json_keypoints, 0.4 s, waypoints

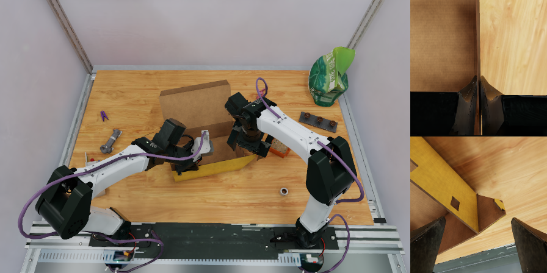R 266 -117 105, 16 -11 -98, -44 -90 3, 88. L 213 57 90, 10 -70 -71, -98 -19 5, 3. Camera -162 10 956, 50 2 -87, 1 -100 -1
{"right": {"points": [246.6, -103.7, 222.6, 290.0, -69.2, 103.4, 242.8, -165.7, 106.7]}, "left": {"points": [201.6, 140.7, 174.5, 202.0, 54.5, 90.2, 224.5, 58.8, 89.1]}}

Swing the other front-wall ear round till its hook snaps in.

{"right": {"points": [245.1, -101.9, 208.6, 289.9, -64.7, 90.5, 242.8, -162.1, 91.6]}, "left": {"points": [201.5, 140.2, 174.7, 204.3, 54.3, 90.3, 223.9, 58.3, 89.3]}}
